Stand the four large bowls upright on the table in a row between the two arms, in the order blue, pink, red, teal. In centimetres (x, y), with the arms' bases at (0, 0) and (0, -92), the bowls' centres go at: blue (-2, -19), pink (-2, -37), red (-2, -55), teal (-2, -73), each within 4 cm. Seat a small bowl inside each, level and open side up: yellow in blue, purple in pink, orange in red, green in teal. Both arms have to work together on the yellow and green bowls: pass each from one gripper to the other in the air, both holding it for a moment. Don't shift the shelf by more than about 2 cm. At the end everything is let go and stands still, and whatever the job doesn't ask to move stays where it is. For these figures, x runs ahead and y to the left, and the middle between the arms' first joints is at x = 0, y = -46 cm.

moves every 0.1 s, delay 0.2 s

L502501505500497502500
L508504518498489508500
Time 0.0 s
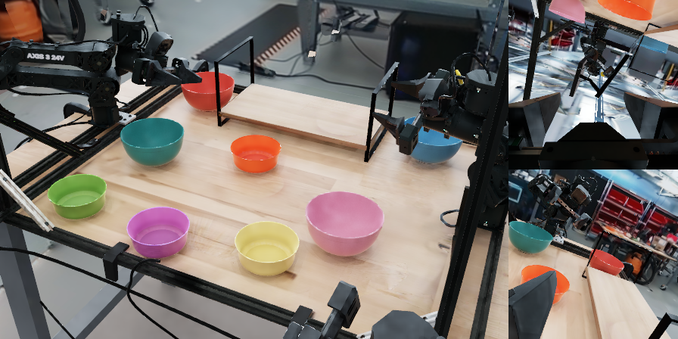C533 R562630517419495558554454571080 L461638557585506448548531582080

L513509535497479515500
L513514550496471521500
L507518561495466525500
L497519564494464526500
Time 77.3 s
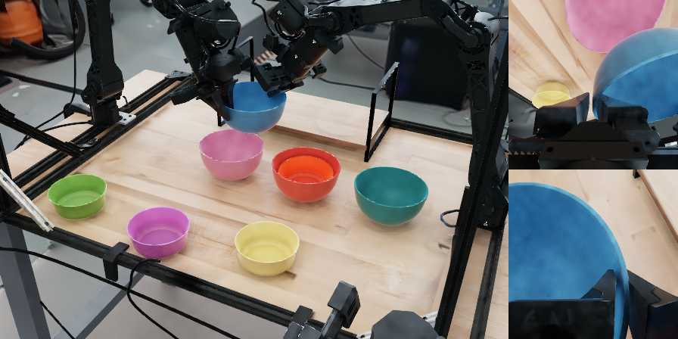C533 R506640542453581537571510570004 L485640515541587474572486568003

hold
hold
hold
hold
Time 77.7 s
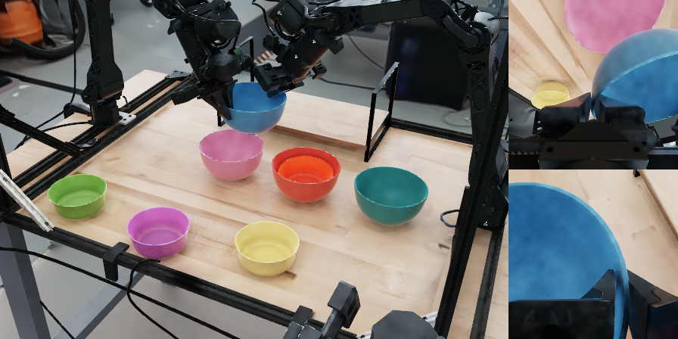C533 R507641542454581536571510569004 L485640515541587473572487568003

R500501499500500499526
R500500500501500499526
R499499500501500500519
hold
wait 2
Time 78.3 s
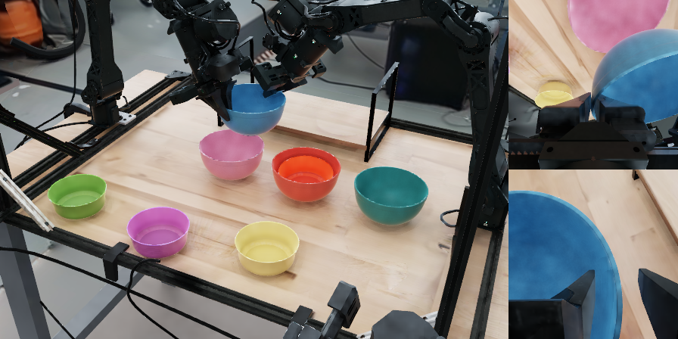C533 R506640542454580537572509569028 L484641514540587472573488567003

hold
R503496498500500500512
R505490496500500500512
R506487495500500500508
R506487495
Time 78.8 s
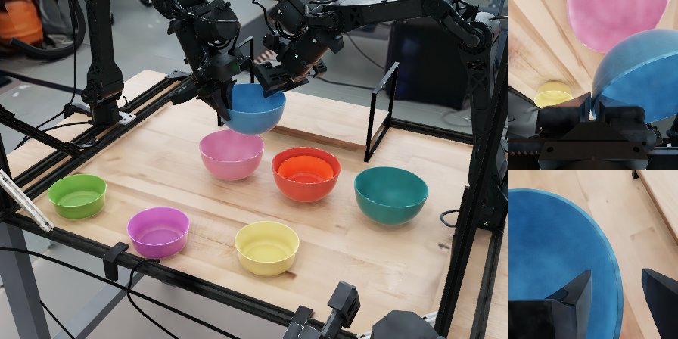C533 R507639542454580537572509569039 L484641514541587472573487567003

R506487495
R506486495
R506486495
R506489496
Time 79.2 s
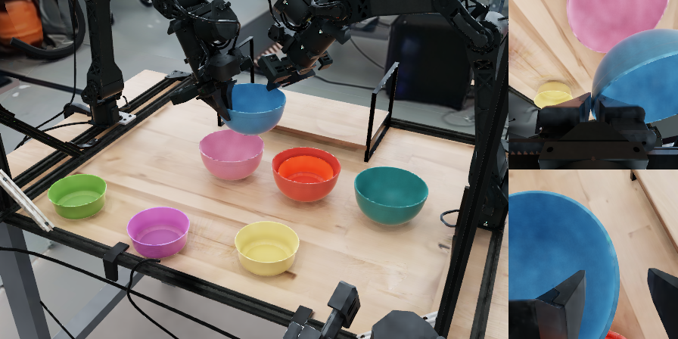C533 R510633540454581537571509570040 L484640514541587472573487567003

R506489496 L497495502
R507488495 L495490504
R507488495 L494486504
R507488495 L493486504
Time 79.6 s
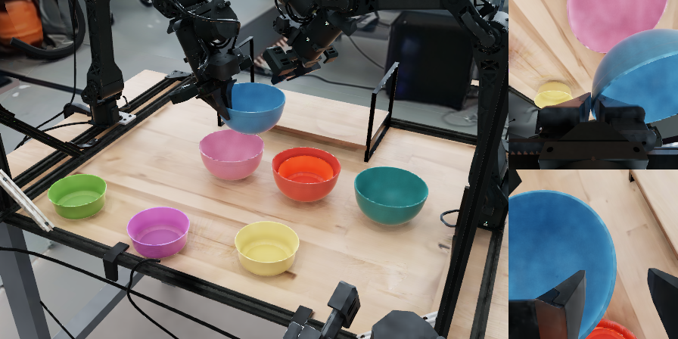C533 R512629538454580537571509570040 L483639515540587473573487567003

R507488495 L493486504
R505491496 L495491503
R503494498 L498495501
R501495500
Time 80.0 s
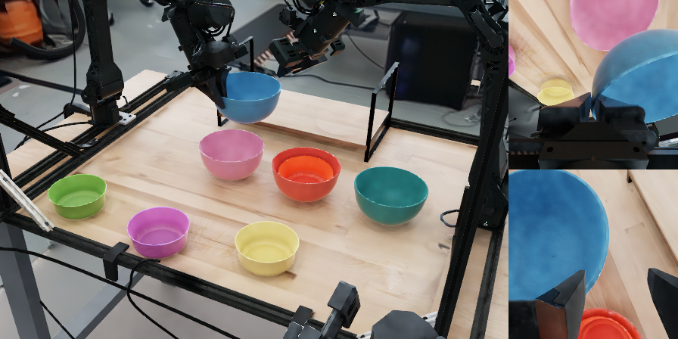C533 R515624536454580537571509570040 L481634517541587473573487567003

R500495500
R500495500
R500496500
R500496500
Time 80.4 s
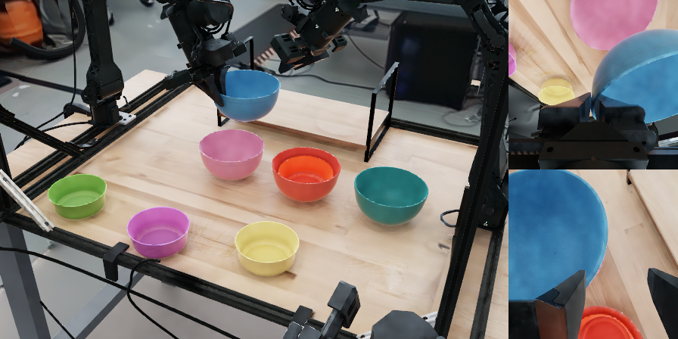C533 R515622536453580537571509570040 L481634517541587473573487567003

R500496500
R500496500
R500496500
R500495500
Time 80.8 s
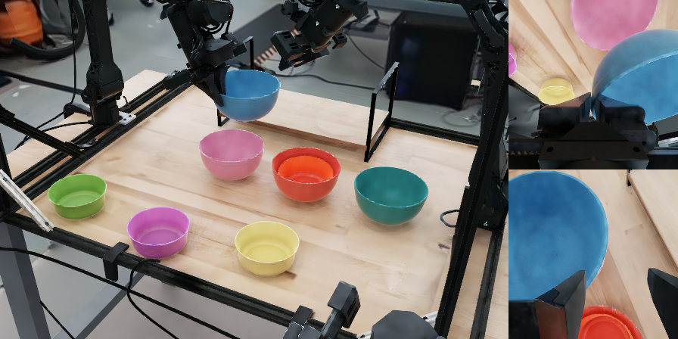C533 R515621536453580537571509570040 L481634517541587473573487567003

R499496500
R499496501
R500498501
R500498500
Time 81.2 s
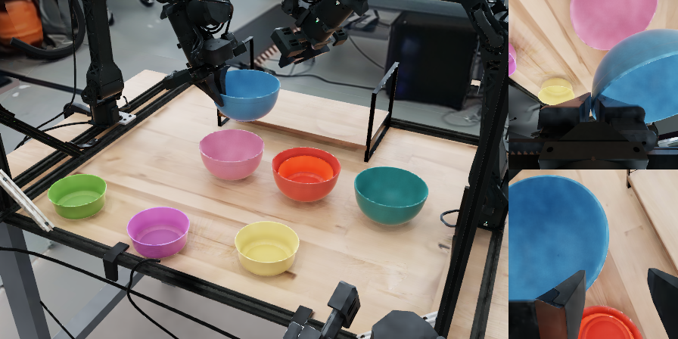C533 R515619536454580537571509570040 L481633517541587473573487567003

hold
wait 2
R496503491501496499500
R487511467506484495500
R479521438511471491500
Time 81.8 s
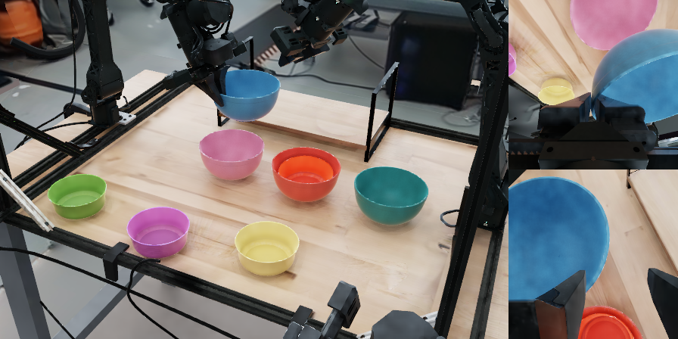C533 R515619535453580537571509570040 L481633517541587473573487567003

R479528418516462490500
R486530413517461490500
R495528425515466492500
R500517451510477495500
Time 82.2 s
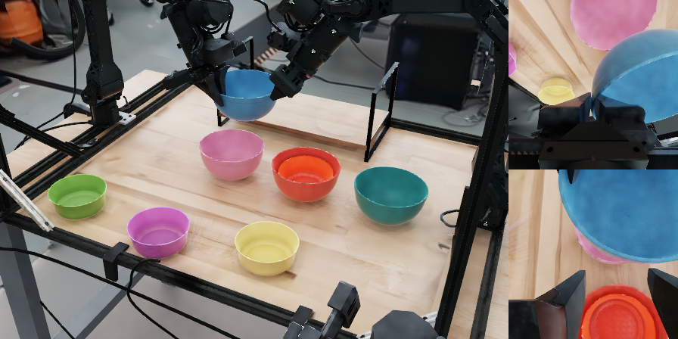C533 R507629505448580529530486594040 L481633517541587473573487567003

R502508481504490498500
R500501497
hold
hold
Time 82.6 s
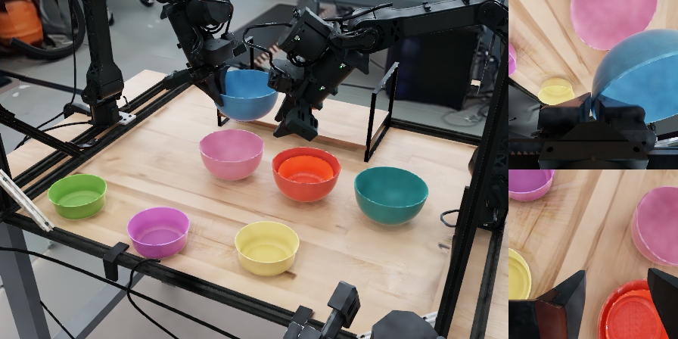C533 R507633493446580524509477597040 L481633517541587473573487567003

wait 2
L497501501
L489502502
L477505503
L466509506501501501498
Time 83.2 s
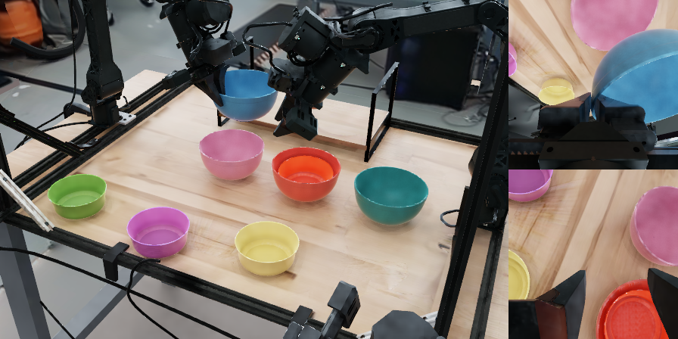C533 R507633494446580524509477597040 L479634517541587472573487567003

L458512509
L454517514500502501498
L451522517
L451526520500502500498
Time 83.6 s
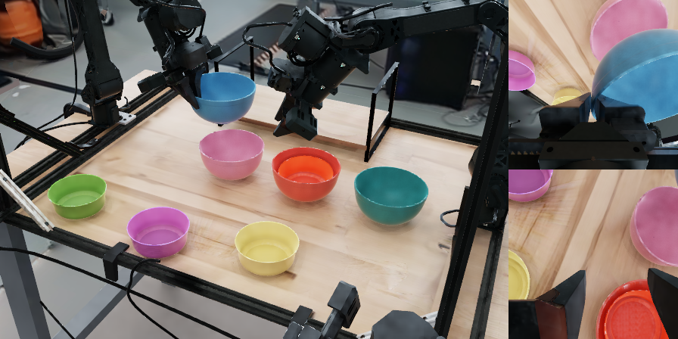C533 R507633494446580524509477597040 L463638520540587472574488566003

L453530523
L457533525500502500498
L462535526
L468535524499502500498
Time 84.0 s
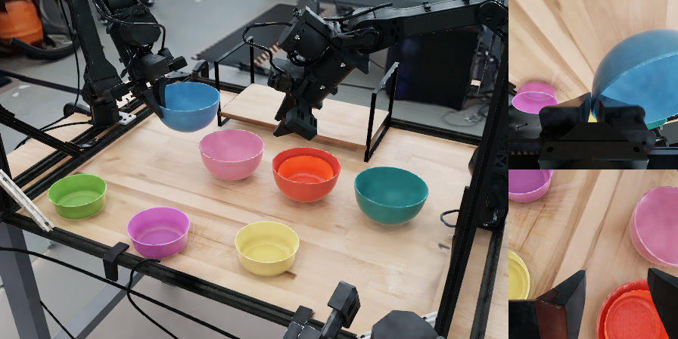C533 R507633494446580524509477597040 L444649529539587471575487565003

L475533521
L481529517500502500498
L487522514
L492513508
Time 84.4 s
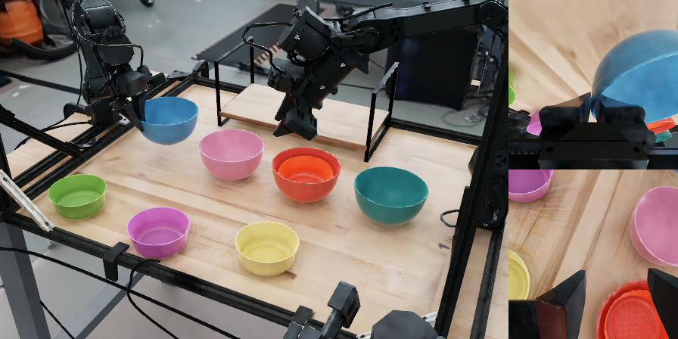C533 R507633494446580524509477597040 L434662538539587470577487563003

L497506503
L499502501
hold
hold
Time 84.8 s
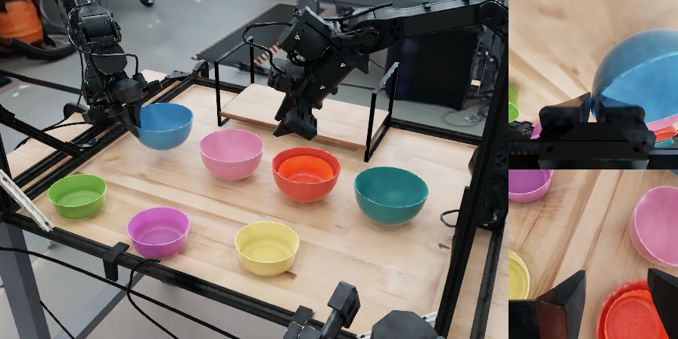C533 R507633494446580524509477597040 L432665540539587470577487563003

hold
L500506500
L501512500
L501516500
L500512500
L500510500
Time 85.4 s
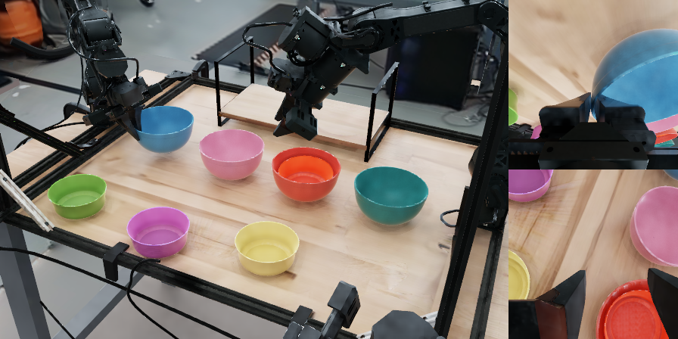C533 R507633494446580524509477597040 L432668540539587470577487563003

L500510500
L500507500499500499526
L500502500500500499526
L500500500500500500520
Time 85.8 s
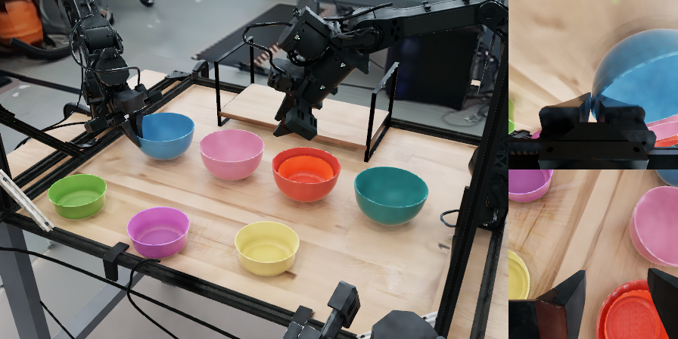C533 R507633494446580524509477597040 L432672540539587469577487562009

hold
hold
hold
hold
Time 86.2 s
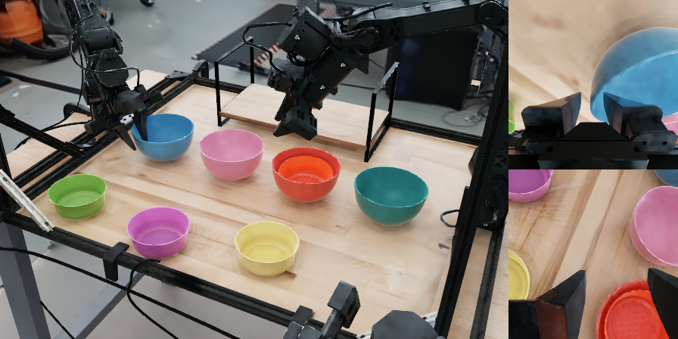C533 R507633494446580524509477597040 L432672540540586469577487563028

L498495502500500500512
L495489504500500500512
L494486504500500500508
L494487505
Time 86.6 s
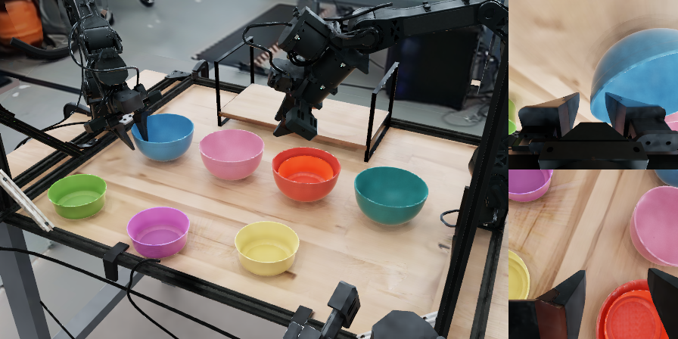C533 R507633494446580524509477597040 L431670541539587469577487562039

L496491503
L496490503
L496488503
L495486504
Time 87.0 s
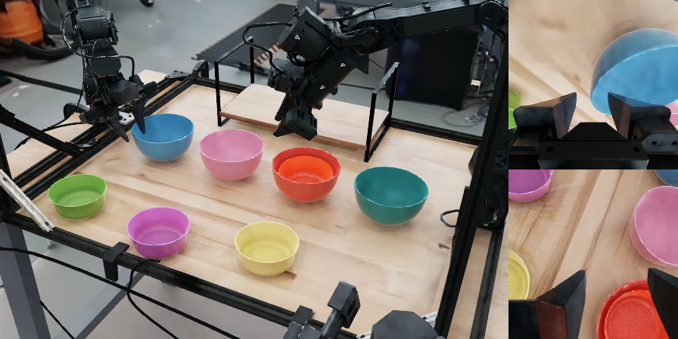C533 R507633494446580524509477597040 L429666542540587469577487562040

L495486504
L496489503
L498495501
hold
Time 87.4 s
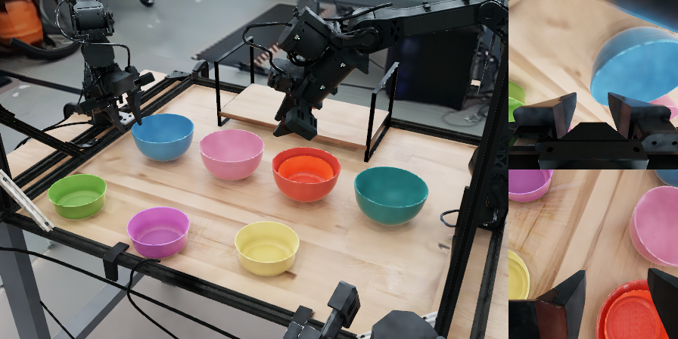C533 R507633494446580524509477597040 L427661544540587470577487562040

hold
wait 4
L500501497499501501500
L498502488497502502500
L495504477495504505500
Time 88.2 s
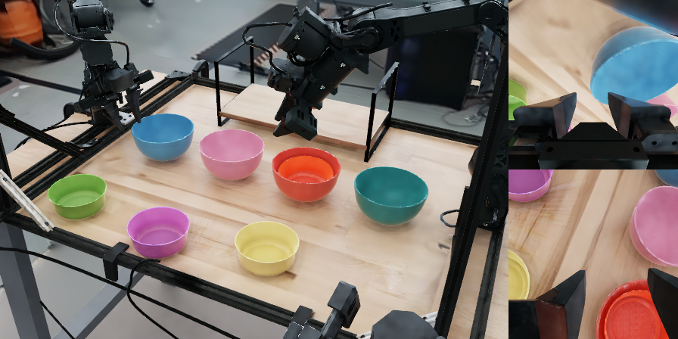C533 R507633494446580524509477597040 L427660544540586469577487563040

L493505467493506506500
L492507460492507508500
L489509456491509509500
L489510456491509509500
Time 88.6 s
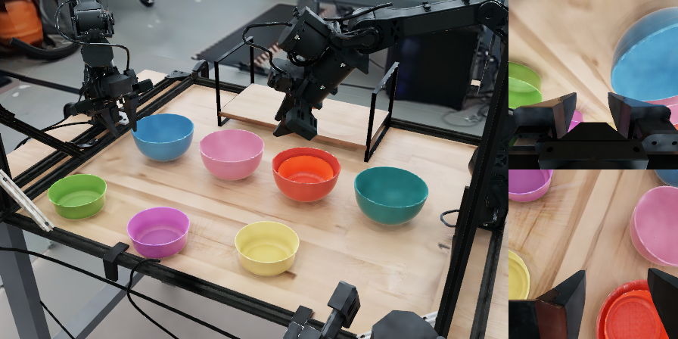C533 R507633494446580524509477597040 L425662532531585458582499558040

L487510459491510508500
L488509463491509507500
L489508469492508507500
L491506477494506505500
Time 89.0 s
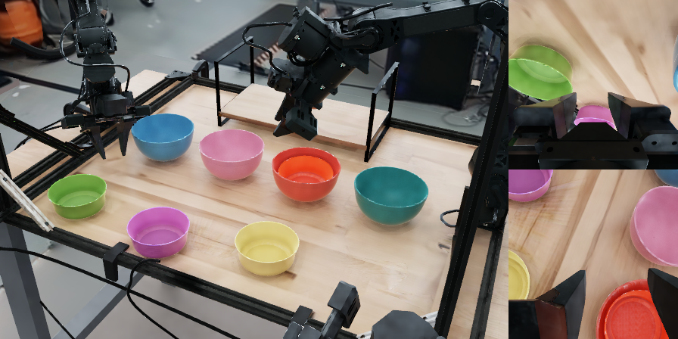C533 R507633494446580524509477597040 L421666515515582445587515547040

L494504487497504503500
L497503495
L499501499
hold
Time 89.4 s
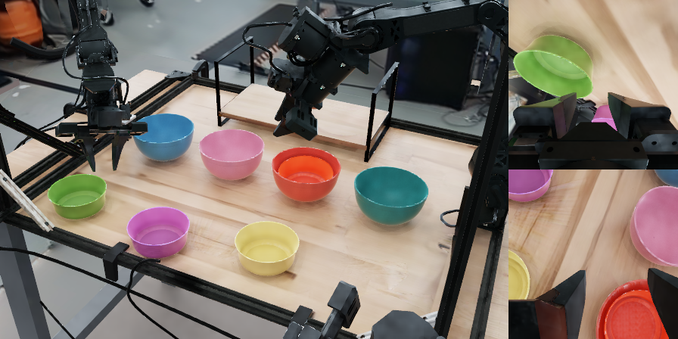C533 R507633494446580524509477597040 L418668509507580440589522541040

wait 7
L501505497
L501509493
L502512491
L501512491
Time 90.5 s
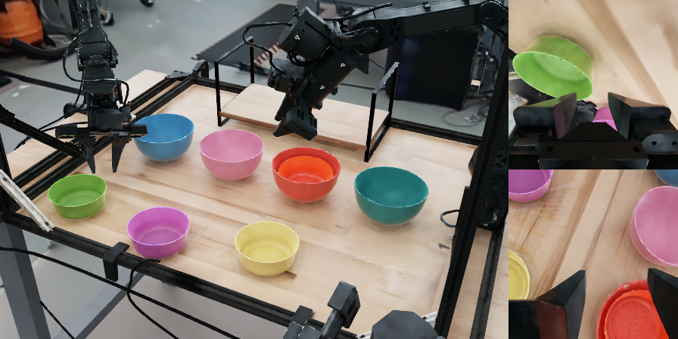C533 R507633494446580524509477597040 L418670508507580440589522540040

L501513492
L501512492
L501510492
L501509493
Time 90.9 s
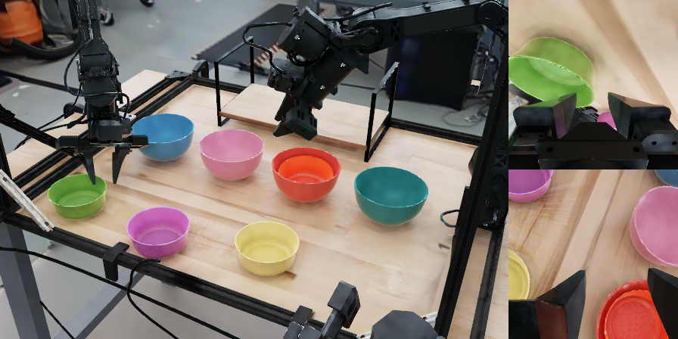C533 R507633494446580524509477597040 L419675504507580440589522540040

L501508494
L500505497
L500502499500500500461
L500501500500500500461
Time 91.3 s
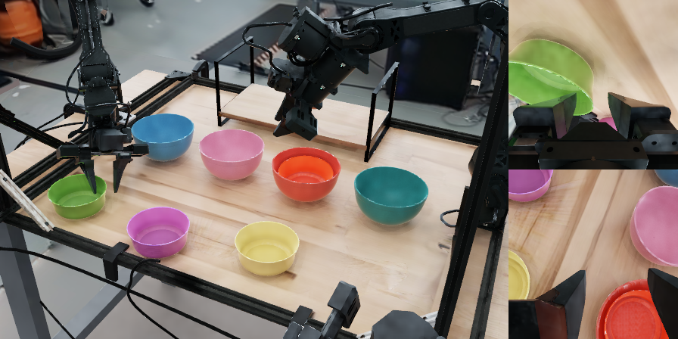C533 R507633494446580524509477597040 L419677502507580440589522540040

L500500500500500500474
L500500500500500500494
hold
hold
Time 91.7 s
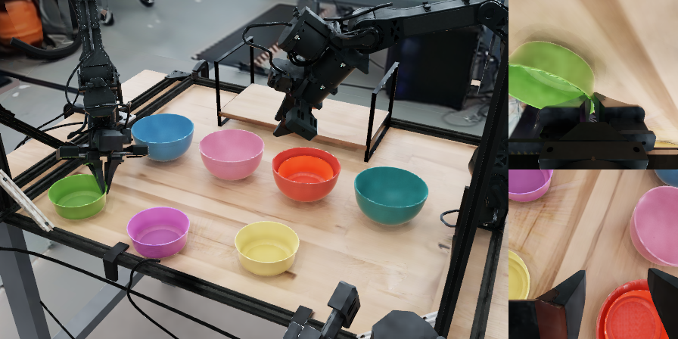C533 R507633494446580524509477597040 L419678502507580440589522540003

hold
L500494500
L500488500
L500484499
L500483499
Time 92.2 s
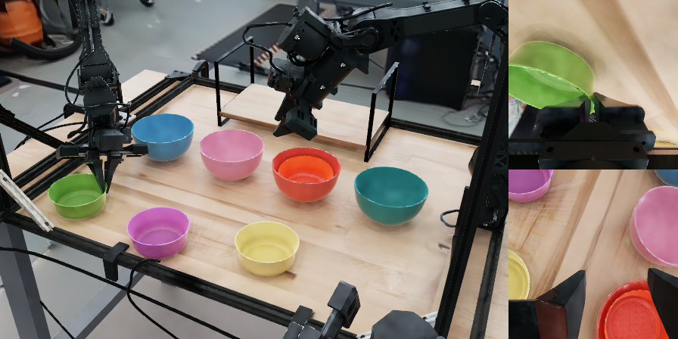C533 R507633494446580524509477597040 L419676502507580441589522540003

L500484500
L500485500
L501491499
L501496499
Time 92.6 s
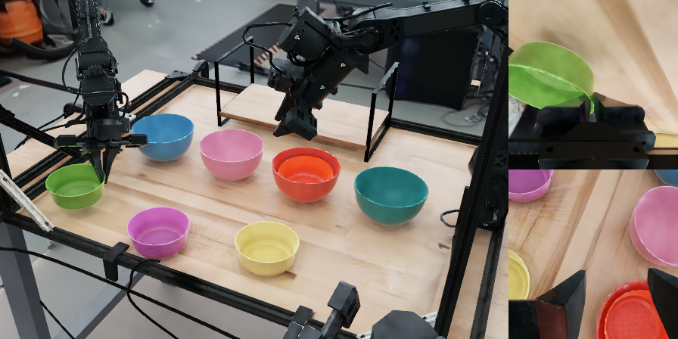C533 R507633494446580524509477597040 L419670502507580441589522540003

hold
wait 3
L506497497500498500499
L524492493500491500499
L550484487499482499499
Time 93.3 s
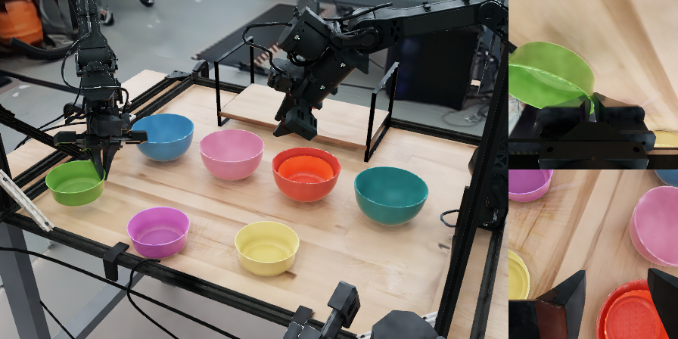C533 R507633494446580524509477597040 L420669502507580441589522541003

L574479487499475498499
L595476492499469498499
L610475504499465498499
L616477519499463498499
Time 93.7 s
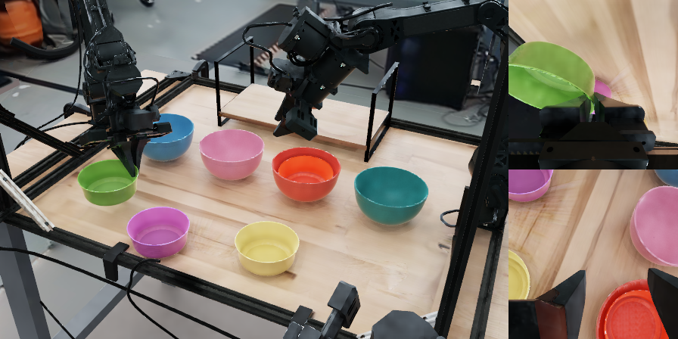C533 R507633494446580524509477597040 L447662497527579445572521566003

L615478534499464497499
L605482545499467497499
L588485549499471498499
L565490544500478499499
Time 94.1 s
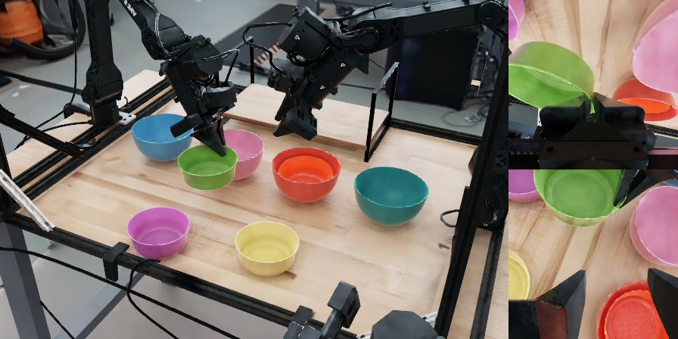C533 R507633494446580524509477597040 L492653509553577465532520593003

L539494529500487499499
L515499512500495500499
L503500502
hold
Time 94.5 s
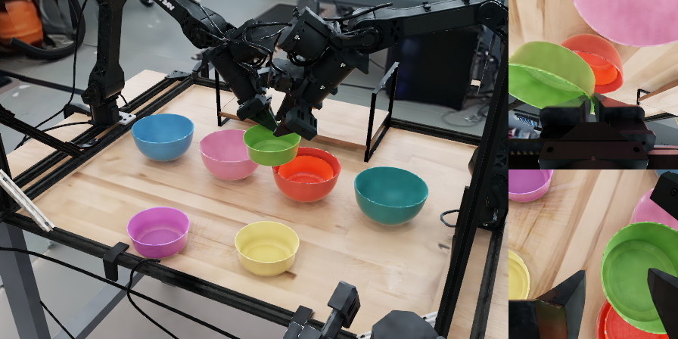C533 R507633494446580524509477597040 L510651521560576477512520597003

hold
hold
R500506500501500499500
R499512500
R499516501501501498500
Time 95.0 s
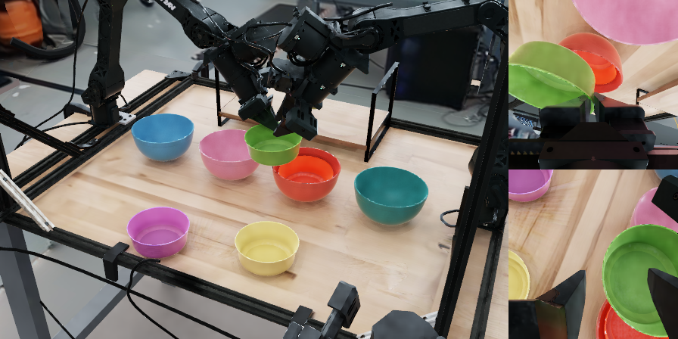C533 R507634494446580525509477597040 L510651521560576477512520597003

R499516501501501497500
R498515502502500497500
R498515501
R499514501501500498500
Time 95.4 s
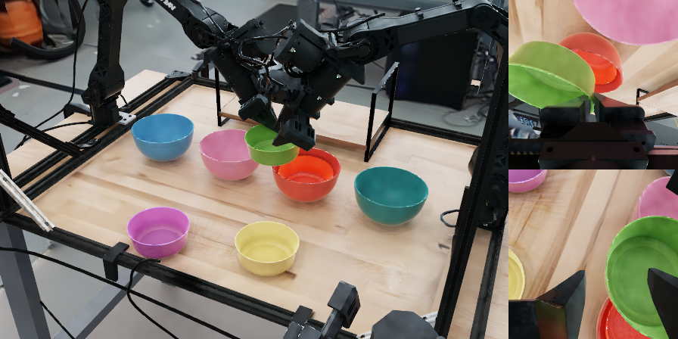C533 R507640494449582526509475596040 L510651521560576477512520597003

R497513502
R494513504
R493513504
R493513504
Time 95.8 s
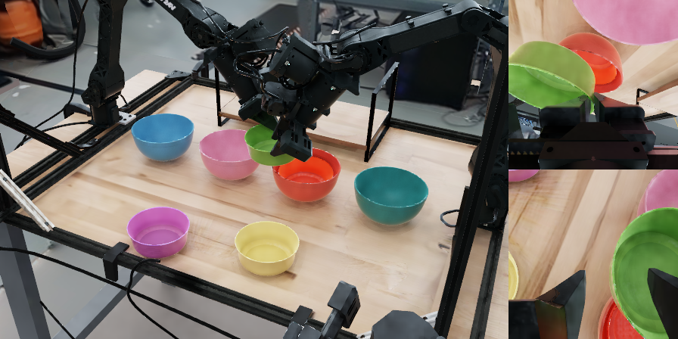C533 R505645494450582527508474596040 L510651521560576477512520597003

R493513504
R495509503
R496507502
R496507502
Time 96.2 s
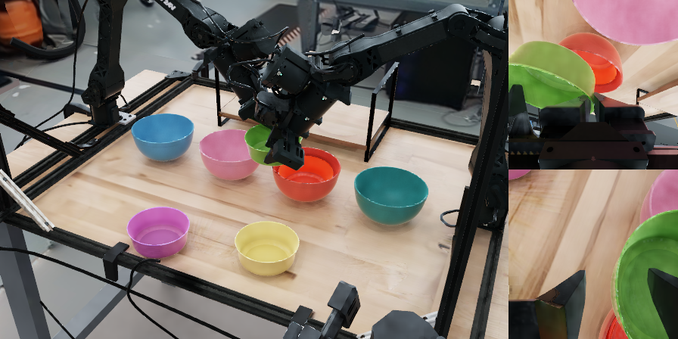C533 R503650496450582527508473596040 L510651521560576477512520597003

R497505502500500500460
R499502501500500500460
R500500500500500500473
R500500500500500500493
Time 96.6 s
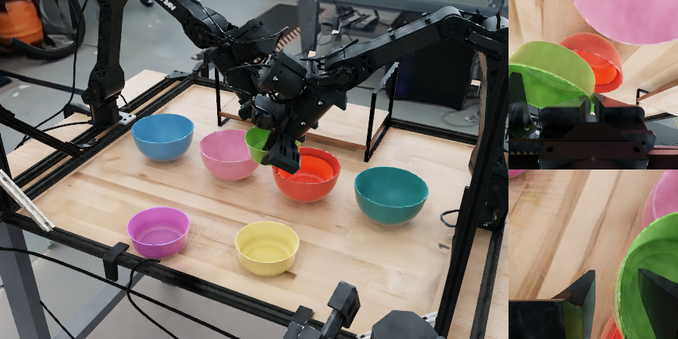C533 R502652497450582527508473596008 L510651521560576477512520597003

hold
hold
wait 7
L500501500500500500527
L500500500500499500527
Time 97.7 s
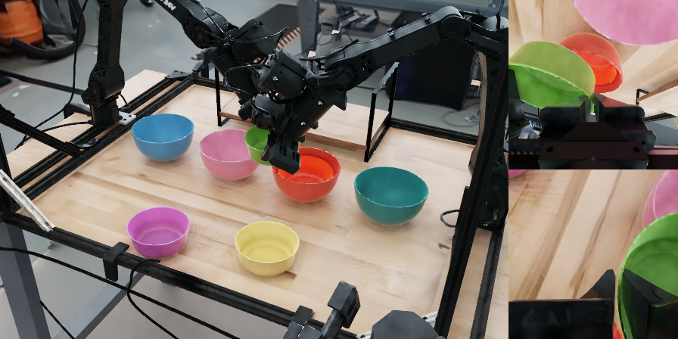C533 R502652497450582527508473596004 L510651521560577477512520597003

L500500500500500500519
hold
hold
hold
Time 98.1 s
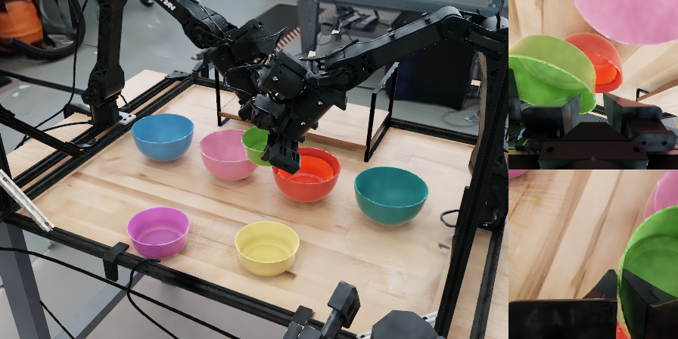C533 R502652496450582527508474596002 L510651521560576477512520597028

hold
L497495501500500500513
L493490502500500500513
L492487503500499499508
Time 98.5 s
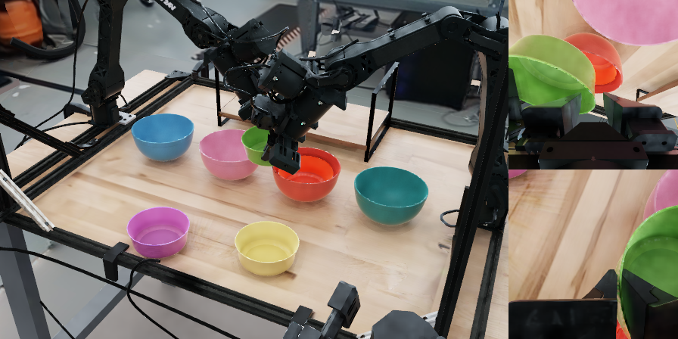C533 R502652496450582527508474596002 L510651521560577477512520597030

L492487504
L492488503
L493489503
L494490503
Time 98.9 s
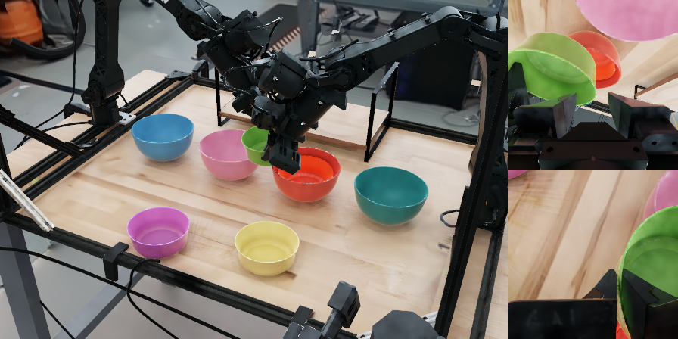C533 R502652496450582527508474596002 L507645522561576478512519597040

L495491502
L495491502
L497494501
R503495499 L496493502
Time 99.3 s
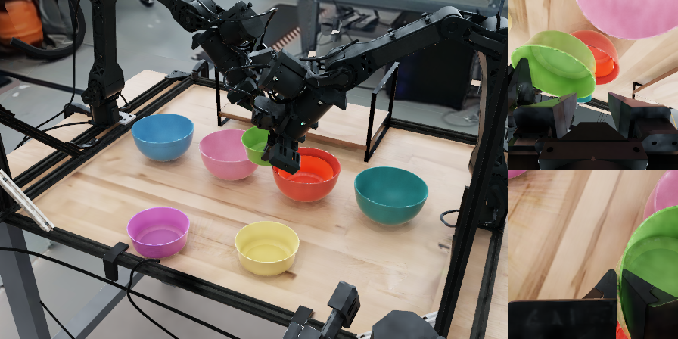C533 R502652496450582527508474596002 L504642523561576478512519597040

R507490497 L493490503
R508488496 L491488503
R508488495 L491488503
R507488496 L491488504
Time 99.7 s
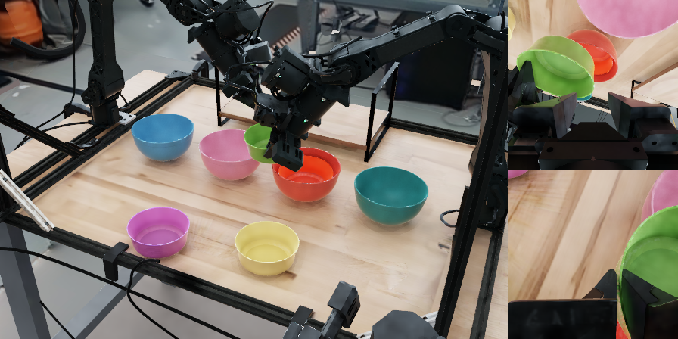C533 R504649496450582527508474596002 L502639524561576478512519597040

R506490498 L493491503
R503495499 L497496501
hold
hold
